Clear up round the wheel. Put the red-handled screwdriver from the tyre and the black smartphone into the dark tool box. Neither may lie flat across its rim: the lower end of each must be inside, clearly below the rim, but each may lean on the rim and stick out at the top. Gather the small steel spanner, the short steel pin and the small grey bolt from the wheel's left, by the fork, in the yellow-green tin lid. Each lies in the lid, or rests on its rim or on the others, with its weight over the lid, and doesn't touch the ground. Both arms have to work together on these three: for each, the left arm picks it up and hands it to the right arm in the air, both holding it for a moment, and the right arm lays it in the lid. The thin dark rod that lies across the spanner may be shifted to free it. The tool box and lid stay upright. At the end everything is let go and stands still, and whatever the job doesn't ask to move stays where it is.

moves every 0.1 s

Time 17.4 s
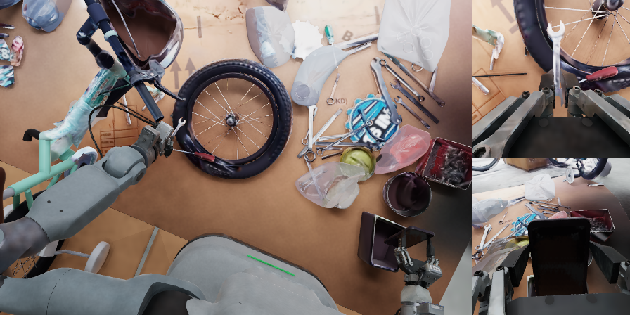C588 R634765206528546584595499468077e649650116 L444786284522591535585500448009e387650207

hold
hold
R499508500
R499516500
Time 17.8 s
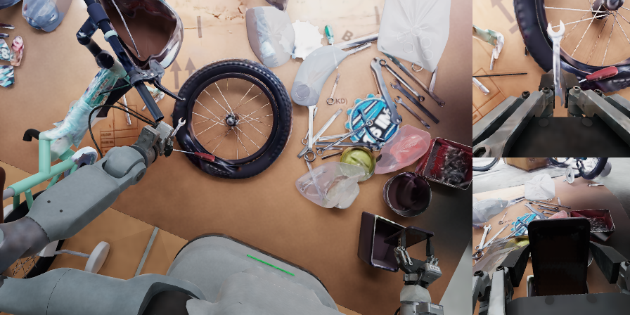C588 R634767206528546584595500468077e649652115 L444786284522591535585500448009e387650207

R499527500
R501533499
R502535499
R503535498
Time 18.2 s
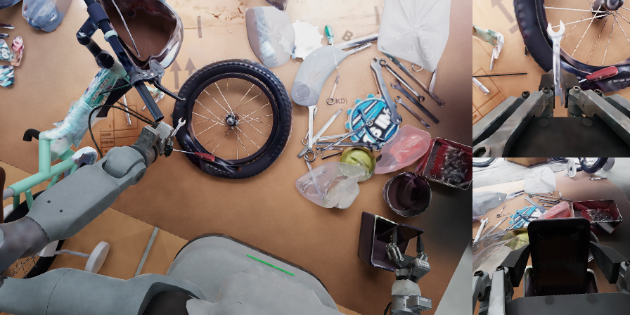C588 R633779206528546584595500469077e646664114 L444786284522591535585500448009e387650207

R503533499501501499490e486532491
R503532498e484531491
R503526498 L504500500500500498493
R504521498 L509499499499500496493
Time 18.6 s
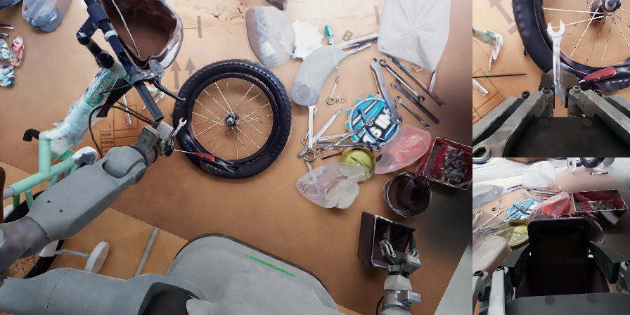C588 R634790206528545585595500468077e641674112 L445786283523591534585498448009e387650207

R503516499 L517498499498500492493
R502514499 L522496500497500490493
R501510499e490509490 L529495500496500486493
R501506500e490507488 L536494500495500483493
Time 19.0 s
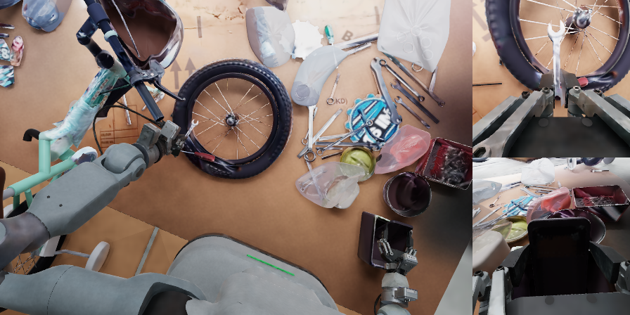C588 R634795206529545585595500468077e638679110 L458784282540587529583479449009e387650210

R501503498499500500514 L539495499494501482493
R501502499499500500512 L542494498494501480493
R501501500500500500509 L538495498494501481493e499541480
Re492503490 L545495499493499479493e501557471
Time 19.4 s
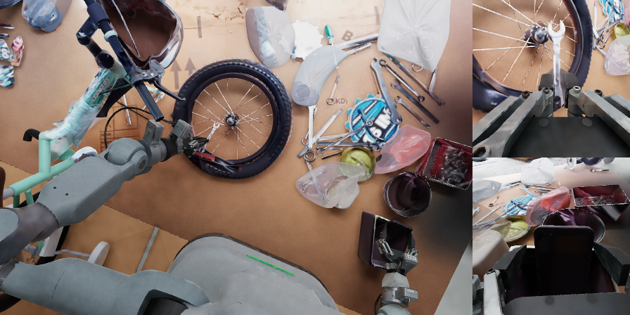C588 R634795206528545585595500468087e637678108 L477782279564574520572451451009e389658212

R499494496e493496486 L546491504494499479493
R498487492 L545492503494499479493
R489470493500498503500 L544494501493500479493
R481457495500496506500 L544493501493500479493
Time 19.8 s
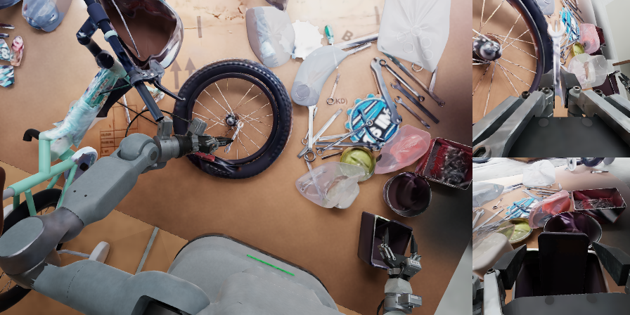C588 R633787203527546585595501469087e639672106 L499778278584552514552426457009e395679206

R462456510500492514500e516457500 L544494502494499479493
R446462525500488521500e512465503 L544495500494499479493
R441464535501486524500 L544495499493499479493
R443467537500485524500 L543495500493500480493
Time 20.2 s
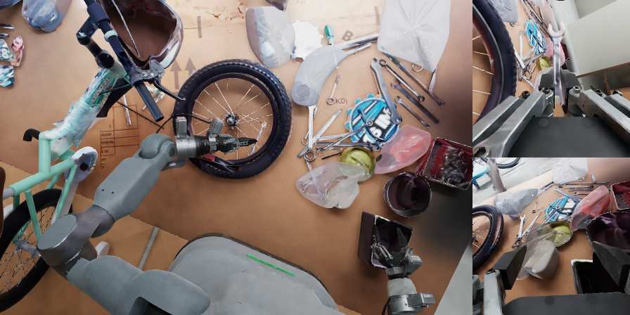C588 R615775210503551586595525482087e644659107 L516774276595528511530412464009e404695205

R443471541501485524500 L542496500493500481493
R445473544501485525500 L541496500493500481493
R447480547501485525460 L536497499494500483493
R451484551502486524460e482554499 L531499500495500486493
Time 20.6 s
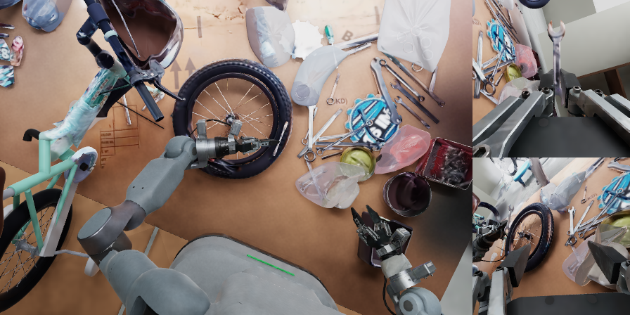C588 R587765228461545581578562504067e643667111 L536770275600498509501404473009e421711207

R457492553501487523460e475570507 L524500501496500489493
R461497555501488523471 L520500501496500491493
R465502558501488522482 L512501501497499494493
R464506557500488522491 L508501500499500497493
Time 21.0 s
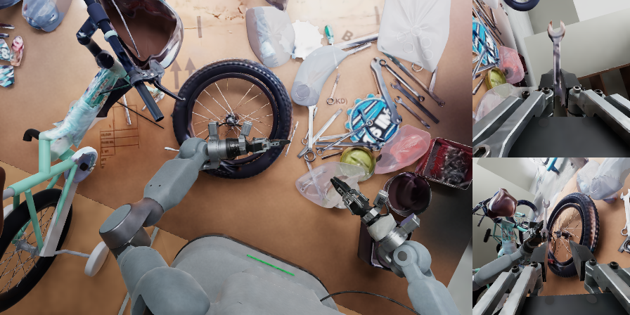C588 R567763249433526570551584517030e632695122 L544769275599487509489403477009e430717209

R466509556499488522500 L503501500
R466510553499488521500
R474511545499491517500
R479510538498493514500 Le497497506
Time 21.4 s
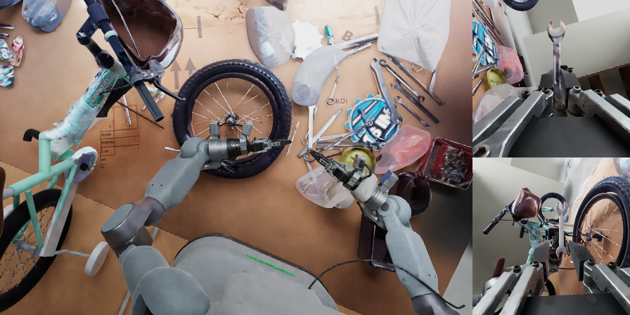C588 R551764268418505557522595523028e621712148 L545768275599486509489403477009e431717209

R488510524498496510500 Le497496507
R493507517499498506500 L499502500
R499506506499499503500
R501502502
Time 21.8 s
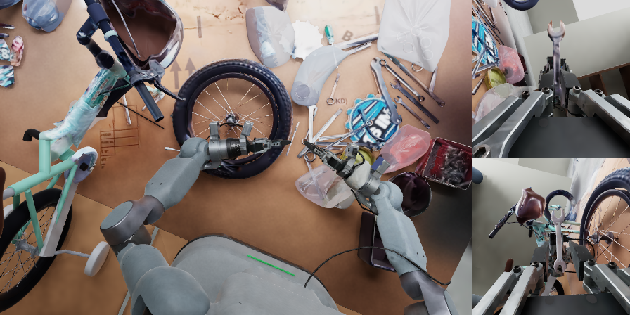C588 R548766273416499554514596523028e616715160 L544769275599487509489403477009e430716211

hold
hold
hold
hold
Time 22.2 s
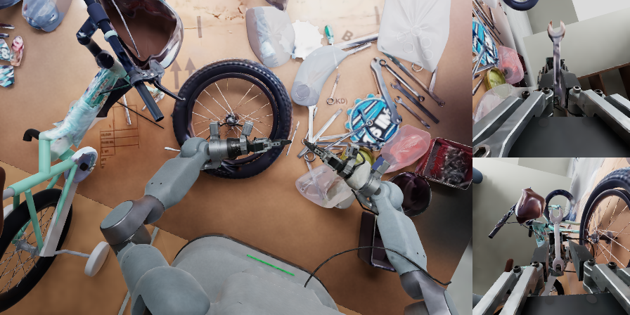C588 R548766273416499554514596523028e616715160 L545769275599486509489403477009e430716211

hold
hold
hold
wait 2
R495499503
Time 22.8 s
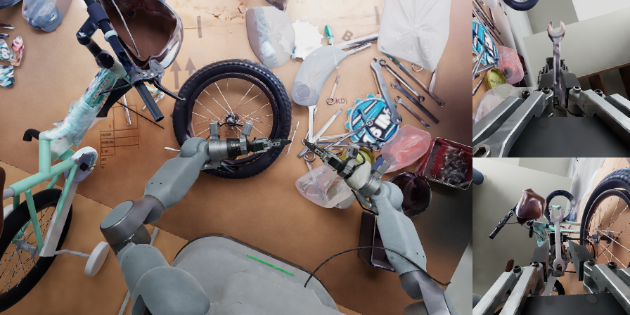C588 R548766273416499554513596523028e615716160 L544769275599487509489403477009e430716211

R490499506
R485499509
R484498511
R485498512
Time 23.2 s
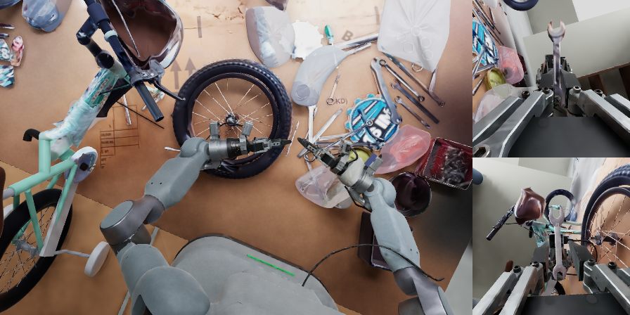C588 R542766276416499554513597523028e613717162 L544769275599487509489403477009e430716211

R487498511500501500500e499498510
R490498509e502497509
R491499505
R495498504
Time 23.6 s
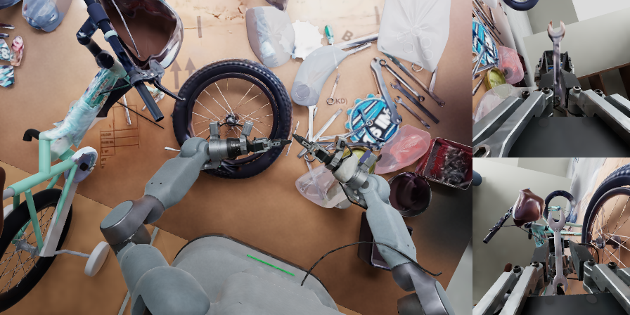C588 R539766279416499555513597522028e612717165 L544769275599487509489403477009e430716211

R496498503
R499499502500500500472
R500499502500500500472
R500499501500500500483
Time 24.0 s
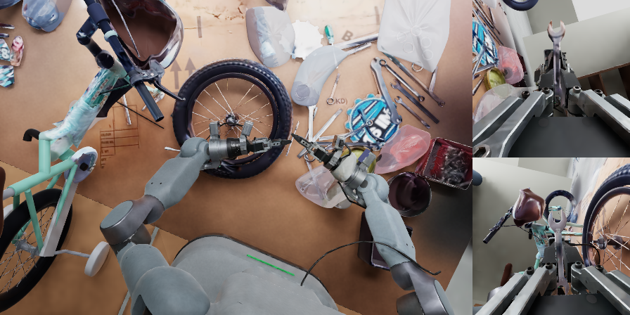C588 R538766280416499555513597522009e612717165 L544769275599486509489403477009e430716211

R500499501500500500492
R500499501500500500492
R500499501501500500492
hold
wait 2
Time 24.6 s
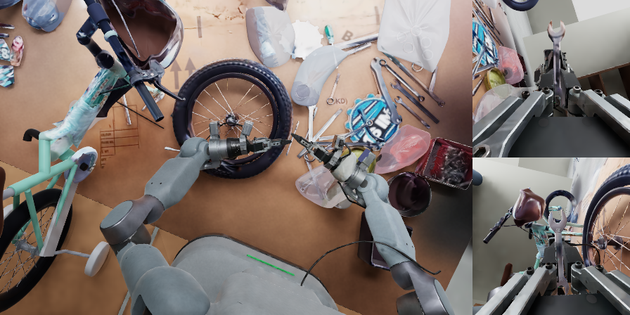C588 R538766280416499555513597522009e612717165 L544769275599486509489403477009e430716211

hold
L500500500499500500514
L500500500499500500513
L500500499500500500510
hold
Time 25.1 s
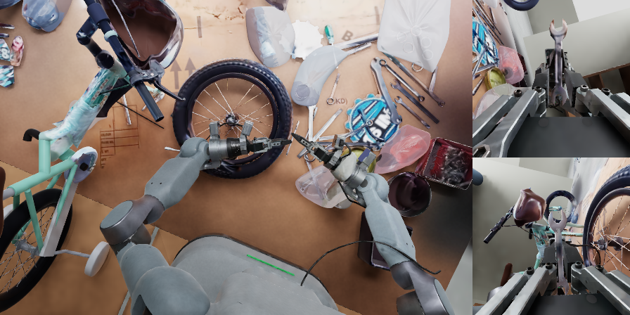C588 R538766280416498555513596523009e612717166 L544769275599487509489403478020e430716211

hold
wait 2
L492501500
L485502500
R507502496 L469509502502498505500
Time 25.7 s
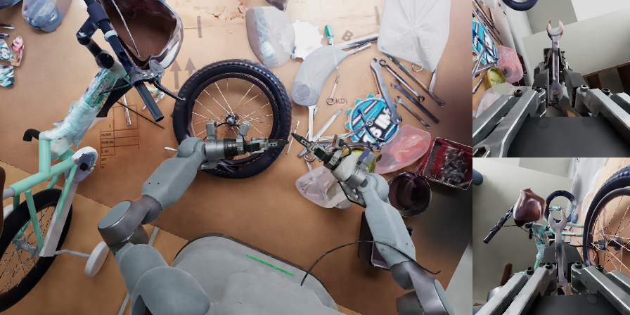C588 R538765280416498555513596523009e613716166 L540769275599487509489403477020e427714211

R514502492500499499492 L458514503503498510500
R528511487502494491492e522485505 L446518508506497517500
R536516485504490485492 L443519512508497522500
R545520491506486478492 L440519513509497524500
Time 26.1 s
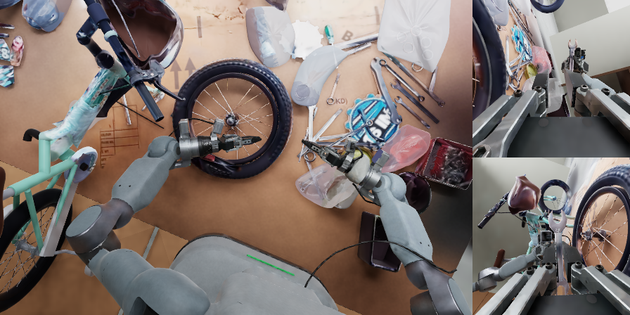C588 R549771274411509545524593529009e619711169 L517779279598513514516407468020e413703209

R546524491507482474492 L441518512509497524500
R548524494508481472492 L441519511509497524500
R549524494508482472492 L441519511509497524500
R548525493508482472492 L441519512509497524500e477468492
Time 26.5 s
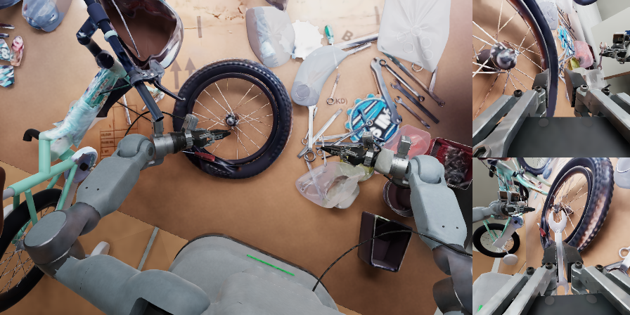C588 R568782270411540523546574549009e627699181 L490788286587544522549424459020e399688207

R548524492508481473492 L442519511509497524500e481470492
R547524492508481473492 L441519512509496523500
R546524493509482473492 L440519512508496524500
R543525492509481473492 L440520511508496524500
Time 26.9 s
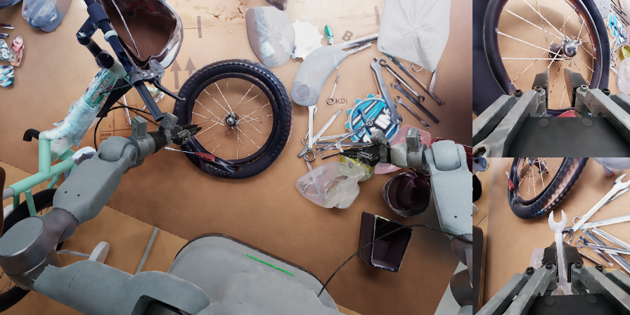C588 R588793266430571507554546571009e631690188 L463797292565568534575452454020e393676206

R540526490508480473492 L441519511509497524500
R534526491508481474492 L441521511508497524500
R531527490508482476492 L441521512508497523500e498496495
R523524490506485480492 L442522514508497522500e501507493
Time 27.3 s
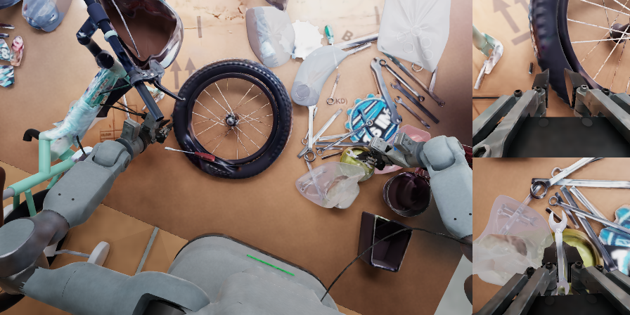C588 R604804263460591502545518587009e635684189 L437805298537581546587487453020e391672206

R517520491504487484492 L441525515508496521500
R510513495503491490492 L445528517506496518500
R507509497502495493492 L449530518505497515500
R503504499501498496492 L459529518503497510500
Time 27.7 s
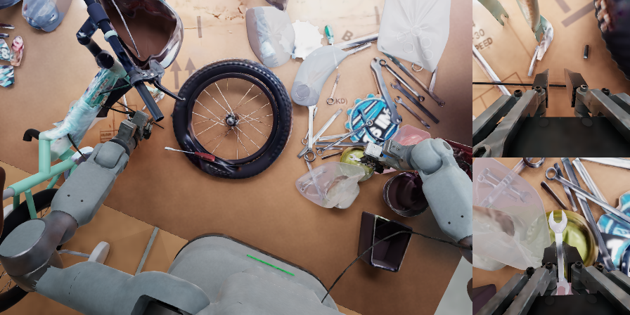C588 R609810261473596502537509592009e635683189 L416815305515583554589512456020e394680205

L467526516502497506500
L479519512501498503500
L486514508
L493507504
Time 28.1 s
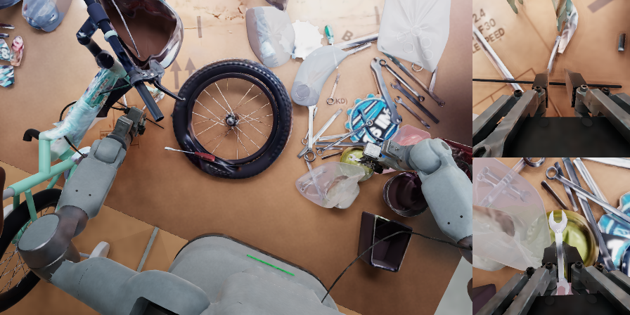C588 R609810261473596502537509593009e635683189 L408821310511582555589516458020e399687206

L497503501
hold
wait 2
R500506501 L500504502
R500512501501499500492 L499507505500501500500
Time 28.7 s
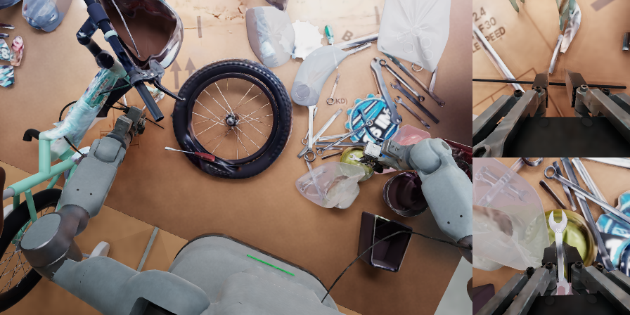C588 R609811262474596502537508593009e635683190 L408822310511582555589516458020e400689207

R499520501 L498510508
R500524499 L496511509
R501524500 L496510507501500500500
R502522499 L496509506
